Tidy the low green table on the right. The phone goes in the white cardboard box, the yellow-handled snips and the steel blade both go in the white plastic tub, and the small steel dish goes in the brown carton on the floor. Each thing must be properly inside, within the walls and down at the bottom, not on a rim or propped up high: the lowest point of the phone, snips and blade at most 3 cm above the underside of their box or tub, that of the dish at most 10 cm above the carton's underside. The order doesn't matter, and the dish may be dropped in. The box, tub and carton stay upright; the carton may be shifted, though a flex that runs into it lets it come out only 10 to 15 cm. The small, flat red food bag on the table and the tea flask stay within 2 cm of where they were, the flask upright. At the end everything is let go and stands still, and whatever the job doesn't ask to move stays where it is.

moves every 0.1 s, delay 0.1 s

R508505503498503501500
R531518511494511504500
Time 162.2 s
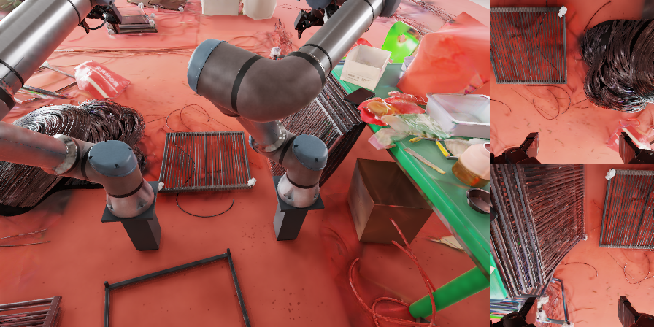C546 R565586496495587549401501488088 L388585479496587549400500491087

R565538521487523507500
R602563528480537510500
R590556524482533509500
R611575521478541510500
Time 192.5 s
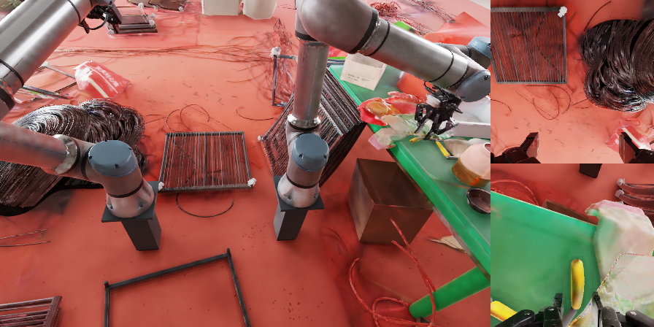C546 R669642430500600500456500590034 L388585479496587549400500491087

R500514500
R500510500
R500506500
R500504500500500500466
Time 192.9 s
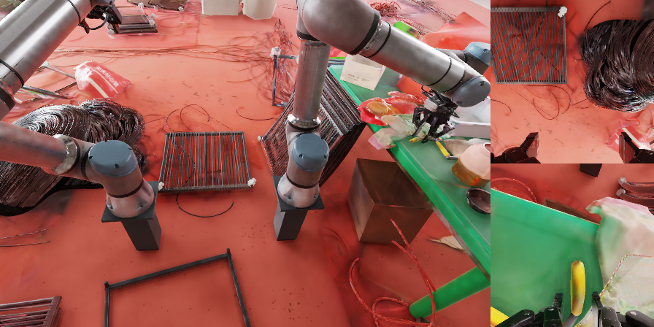C546 R669645430500600500456500590034 L388585479496587549400500491087

R499502500500500500466
R499501500500500500466
R500501500
R500500500500500500477
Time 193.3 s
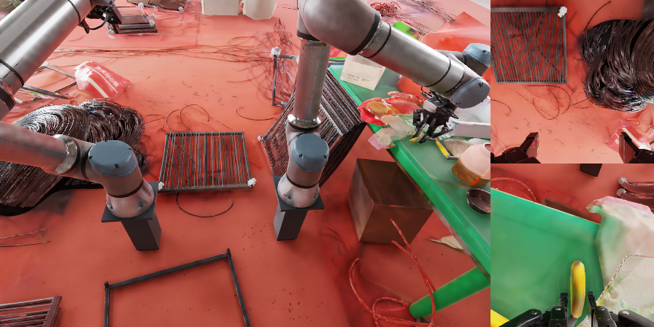C546 R669645430500600500456500590015 L388585479496587549400500491087

R500500500500500500485
R500500500500500500485
R500500500500500500485
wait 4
R495499501
R491499503
R489498504
R488498505
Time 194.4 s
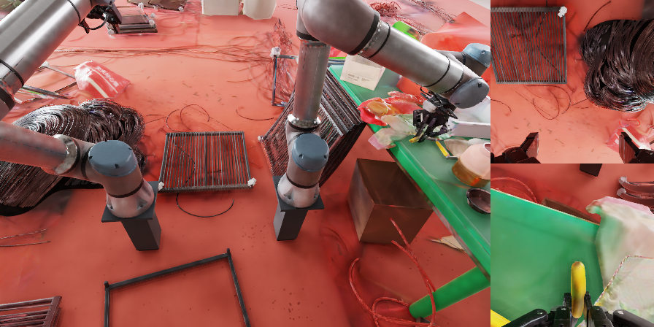C546 R667645430500600500456500590015 L388585479496587549400500491087

R488490508
R487482512
R484464521500499500490
R482448529500498500490
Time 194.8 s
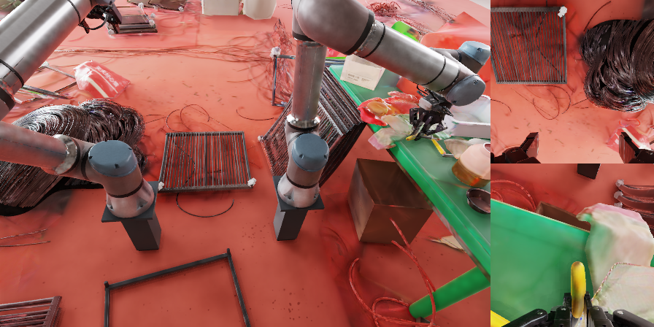C546 R664643432500600500456500590015 L388585479496587549400500491087

R492438533500490500490
R502434535500483500490
R523436535500476500490
R540439534500472499490
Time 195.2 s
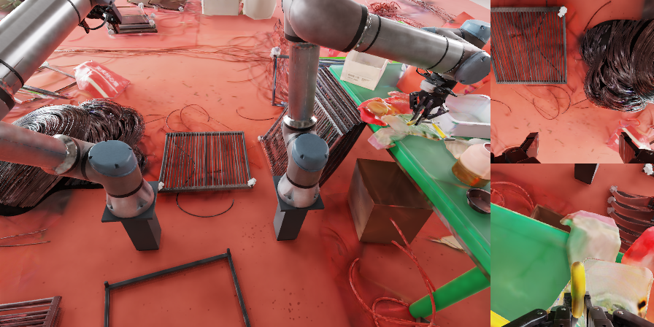C546 R663629440500600500448500585015 L388585479496587549400500491087

R554443532500470500490
R563445532500469500490
R567446531500469500490
R552459524500476500490
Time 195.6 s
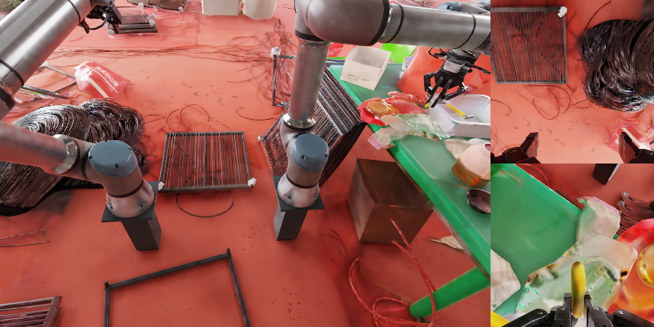C546 R676615448500600500428500569015 L388585479496587549400500491087

R553460523500476500490
R543468519500481500490
R537472516500484500490
R526481511500489500490
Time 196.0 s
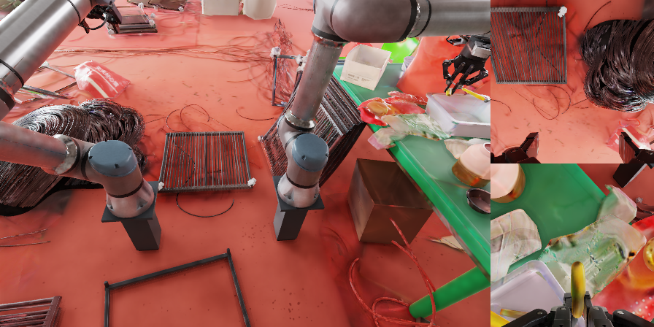C546 R689606453499600500416500555015 L388585479496587549400500491087

R516487507500493500490
R509493503500496499490
R504496501
R502497501
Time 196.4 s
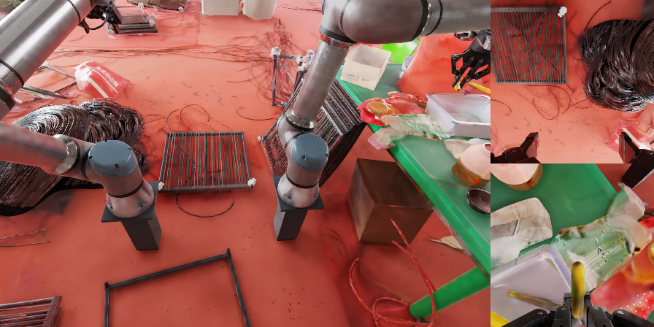C546 R692604454500600500413500550015 L388585479496587549400500491087

R501498500
R501498500
hold
hold
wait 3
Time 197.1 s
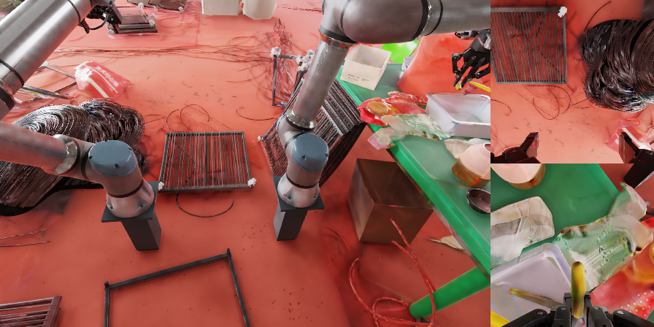C546 R693603455500600500413500549015 L388585479496587549400500491087

R507510500500499501490
R527537501500497501490
R549574501500494501490
R565608500500491501490
R554595500500493501490
R552600499500492500490
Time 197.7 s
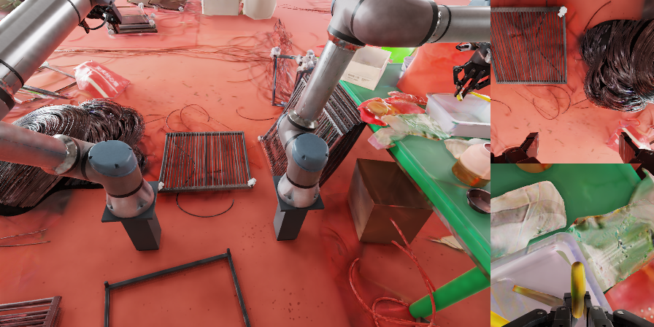C546 R705620455500600500411500545015 L388585479496587549400500491087

R539584498500494500490
R527562498500495500490
R517542498
R508524499
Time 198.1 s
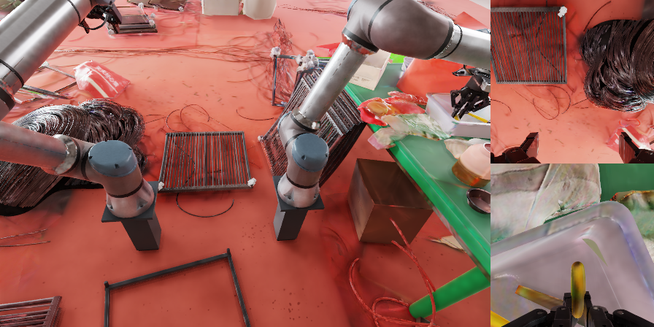C546 R714638454501600500408501540015 L388585479496587549400500491087

R504514499
R501508499
R500505499
R500504499
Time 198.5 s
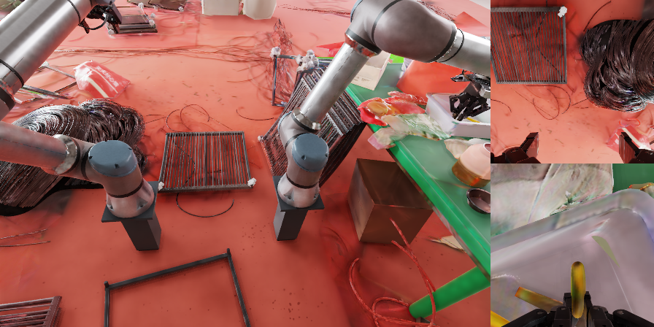C546 R715641454501600500408501539015 L388585479496587549400500491087

R499502500
hold
hold
hold
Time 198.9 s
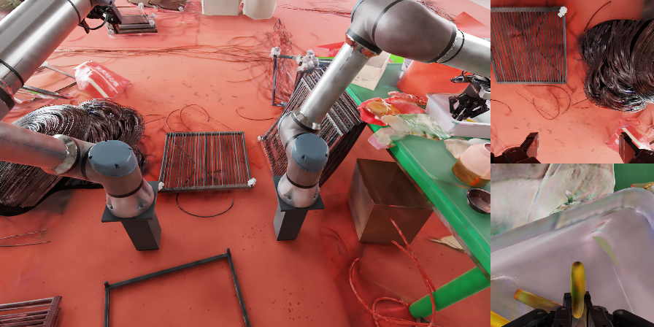C546 R715642454500600500408500539015 L388585479496587549400500491087

hold
R500499500500500500519
R500498500500500500519
R500498500500500500519
R500498500500500500519
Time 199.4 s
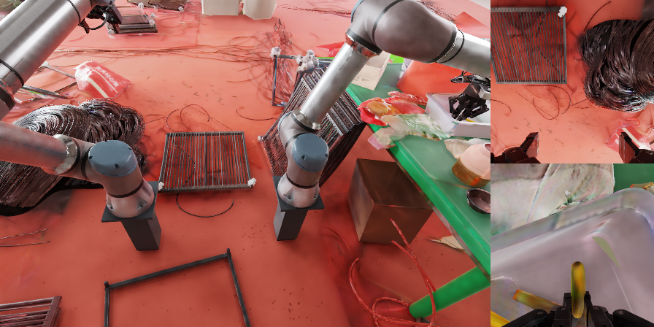C546 R714642454500600500408500539019 L388585479496587549400500491087

R498489498500500500515
R496480495
R490462485503498498492
R486448476505495497492
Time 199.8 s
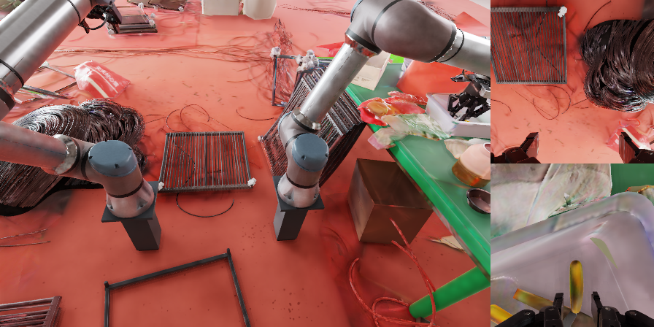C546 R714639453500600500408500539034 L388585479496587549400500491087

R480442463509490495492
R476441452512487493490
R473444443515484492500
R471447438516483491500
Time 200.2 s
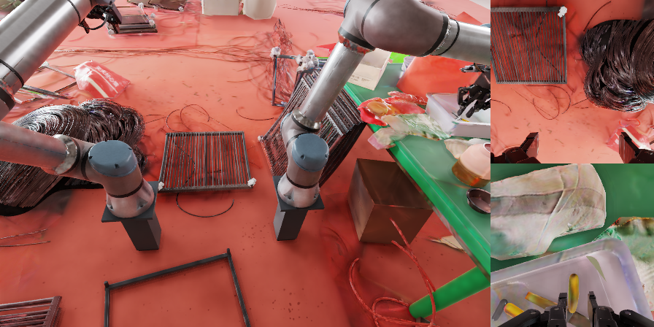C546 R709625444504600508405501532025 L388585479496587549400500491087

R470449435517482491500
R470450434517481490500
R470450433517481490500
R470450433517481490500
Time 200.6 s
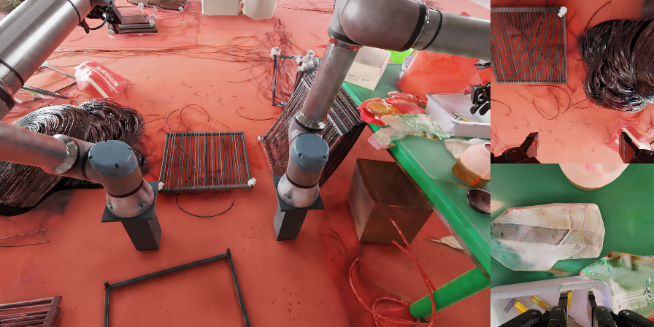C546 R702612428509597523402505517024 L388585479496587549400500491087

R470450432517481490500
R469450432517481490500
R470450432517481490500
R470449432517481490500
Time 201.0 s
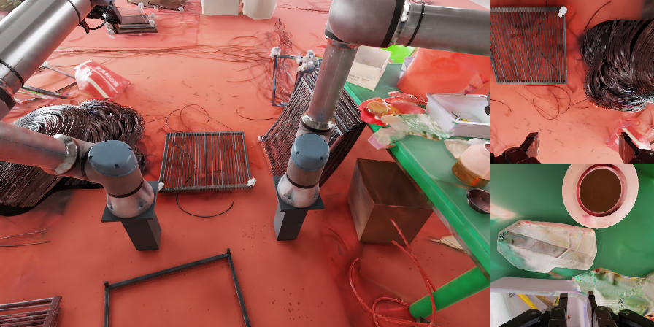C546 R694600412511592538401511503024 L388585479496587549400500491087

R475457444514485491500
R480466456512488493500
R487477471508492495500
R493486483505496497500
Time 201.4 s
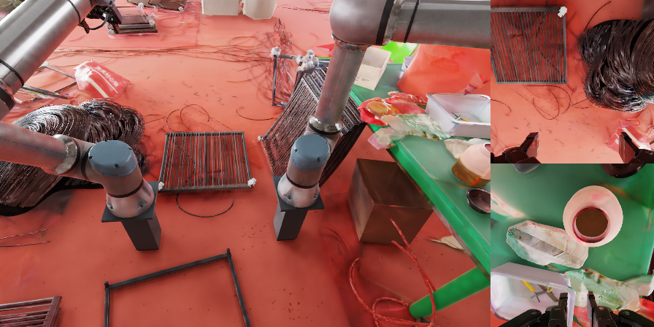C546 R688590398512586550402519492024 L388585479496587549400500491087

R497493490503498498500
R499497495
R500499497
hold
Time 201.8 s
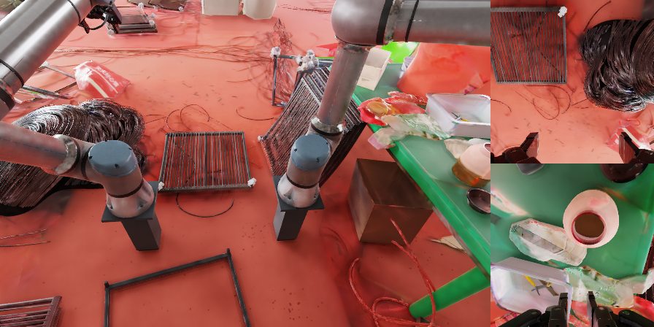C546 R687588397512585552402520491024 L388585479496587549400500491087

hold
hold
hold
hold
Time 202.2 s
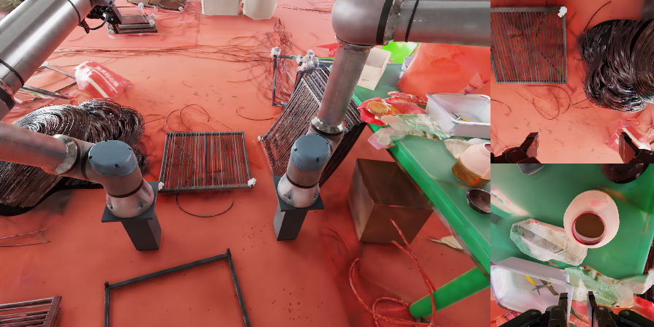C546 R687588396513584552403521491024 L388585479496587549400500491087

hold
R500515485
R495550448499500500500
R481595404
R481588411
R462614391
R467587419
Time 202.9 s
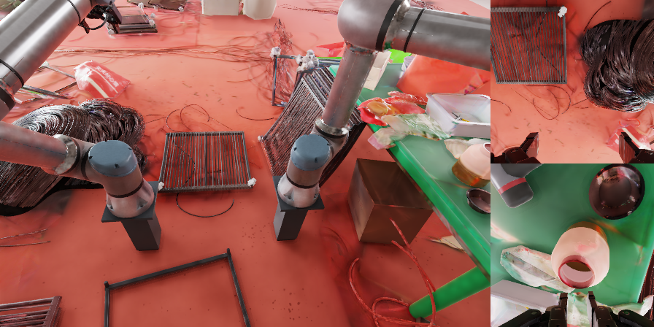C546 R684607377513585551403521491024 L388585479496587549400500491087

R453597416
R462572441
R462564450
R473544468
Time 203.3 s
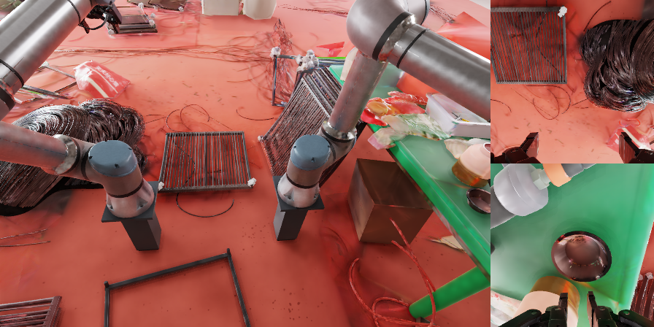C546 R675628358513585551403521491024 L388585479496587549400500491087

R482528480
R489516489
R494508495
R497504498
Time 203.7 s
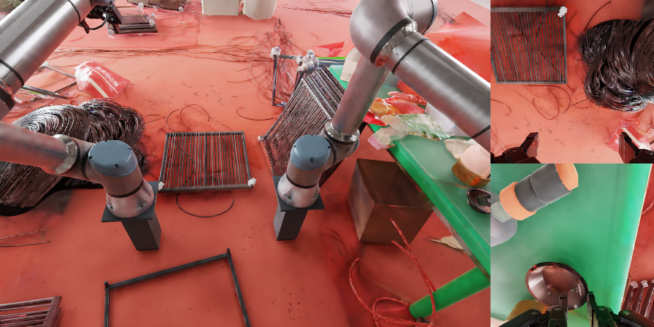C546 R671634354513585551403521491024 L388585479496587549400500491087

R498502499
hold
hold
hold
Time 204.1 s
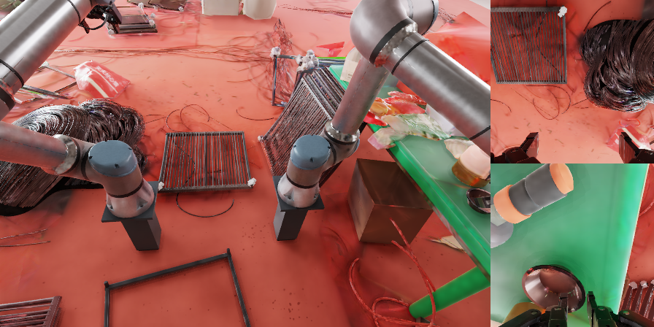C546 R670635353513585551403520491024 L388585479496587549400500491087

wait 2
R499504505
R498508509501499499500
R496512512
R498515514
R500517514
R501517513
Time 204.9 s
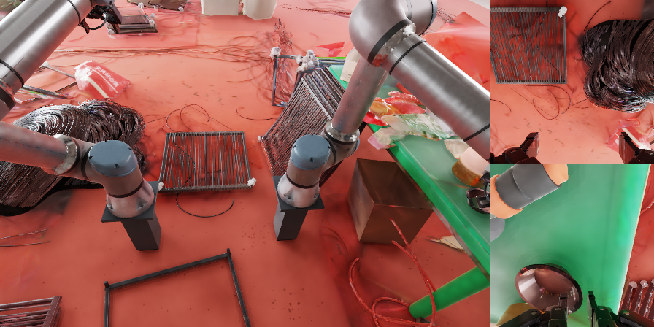C546 R669638356513584552403521490024 L388585479496587549400500491087

R502514511
R502511508
R502507506499500500476
R501504504499500500476
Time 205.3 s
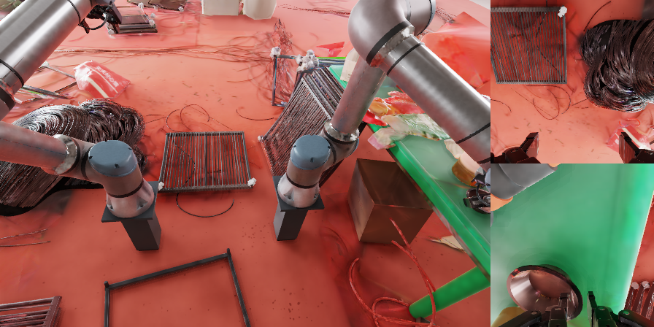C546 R670642358513584552403521490024 L388585479496587549400500491087

R501502502500500500476
hold
R500500500500500500488
R500500500500500500489
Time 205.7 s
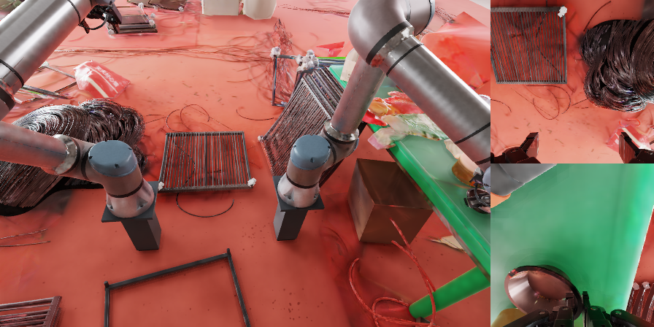C546 R670642359513584552403521490011 L388585479496587549400500491087

R500500500500500500489
R500500500500500500489
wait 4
R495492498501500499490
R490484496503500499490
R472472499510499496490
R458462502516498494490
R444455505521498492490
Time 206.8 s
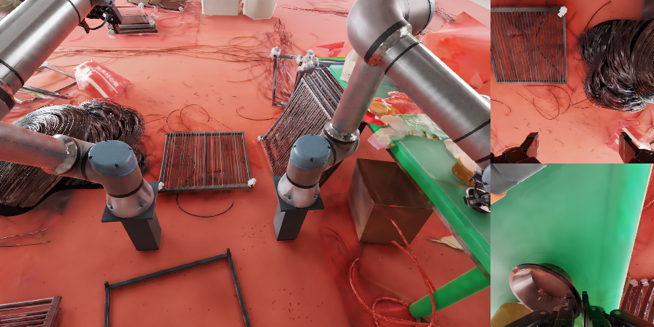C546 R665639359513582556403523490010 L388585479496587549400500491087

R436451508524497491490
R432448509526497490491
R430447510527497489491
R442455509522498491491
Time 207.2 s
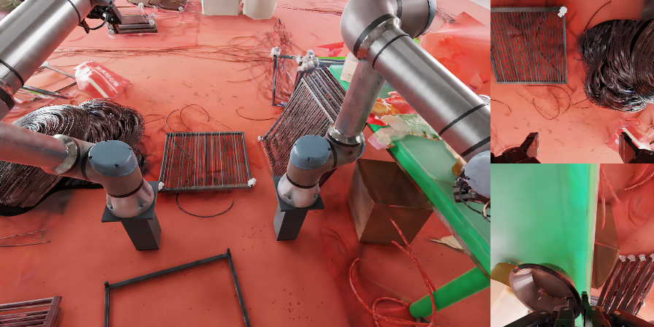C546 R650627361517567572405531493010 L388585479496587549400500491087

R453463507518499492491
R470475505511499495491
R482485503507500497491
R491491501503500498491
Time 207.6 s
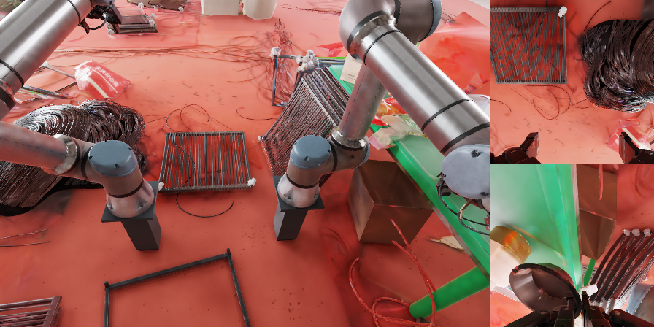C546 R639619363520555581407538497010 L388585479496587549400500491087

R496495500
R498497500
R499498499
hold
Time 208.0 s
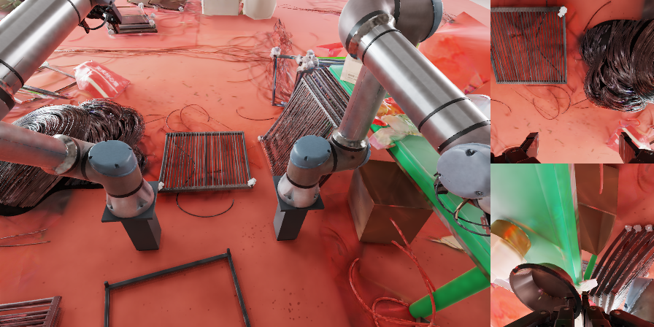C546 R638618363520554582408538498010 L388585479496587549400500491087

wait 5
R494516497503498501491
R478554493508495501491
R455599496517491501491
R457591498516492501491
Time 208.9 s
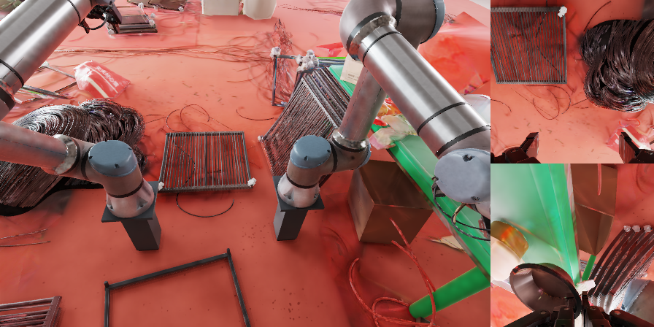C546 R635625361518552584408538497009 L388585479496587549400500491087

R441611511521490499491
R435610527524489497491
R447586526519492497491
R454569529517493496491
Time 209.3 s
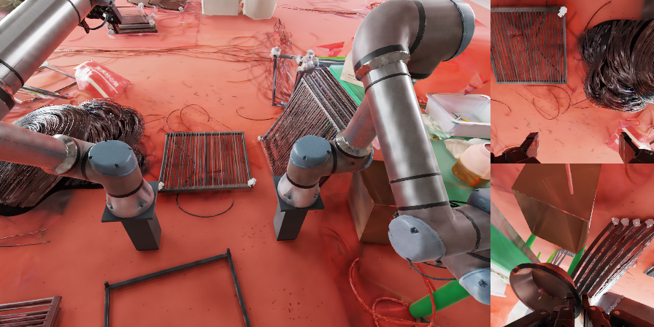C546 R621652363511536593408540495009 L388585479496587549400500491087

R470542522511496497491
R482525516507497498491
R490513510504498499491
R495507506
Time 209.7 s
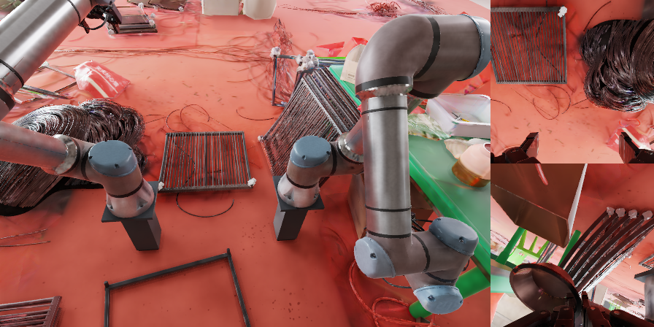C546 R615661368508528596409542496009 L388585479496587549400500491087

R498503503
R499502502
hold
hold
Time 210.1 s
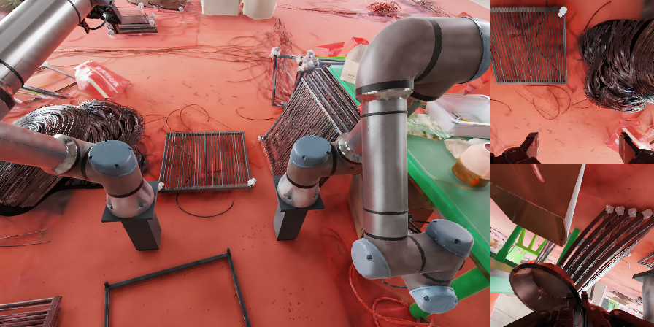C546 R614662369508527596410542495009 L388585479496587549400500491087

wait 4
R510506507499501500491
R533522527498504500491
R561542557496507499491
R583557588496509498491
R570549578497508498491
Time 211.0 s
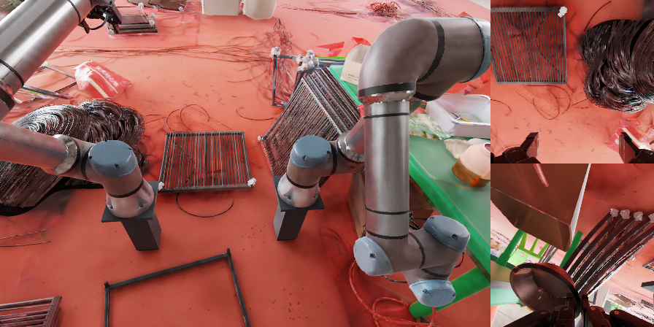C546 R623669377511529595410543498009 L388585479496587549400500491087

R570548594497509497491
R560541596498508497491
R548532586499507497491
R533522564500505497491
